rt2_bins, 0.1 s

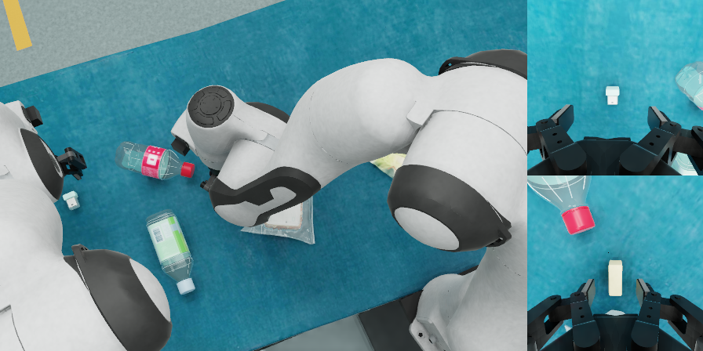R 411 35 42, -2 -2 -100, 55 -83 0, 50. L 501 345 112, 0 0 -100, -1 -100 0, 85. Camera 60 100 1191, 27 -10 -96, -39 -92 -1

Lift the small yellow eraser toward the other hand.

0 128 128 126 128 128 128 106 128 128 128 128 128 128 0
